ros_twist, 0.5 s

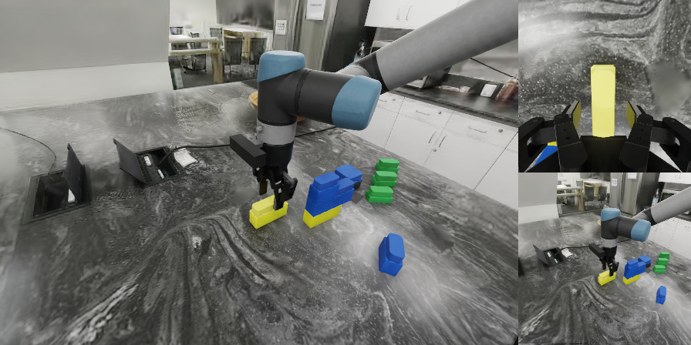R 619 139 70, 0 0 -100, 92 -40 0, 54. Camera 431 499 424, 43 -70 -58, -84 -54 4

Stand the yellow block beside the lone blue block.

twist: {linear: {x: -0.002, y: 0.002, z: -0.043}, angular: {x: 0.00, y: 0.00, z: 0.00}}
gripper: {position: 0.042}
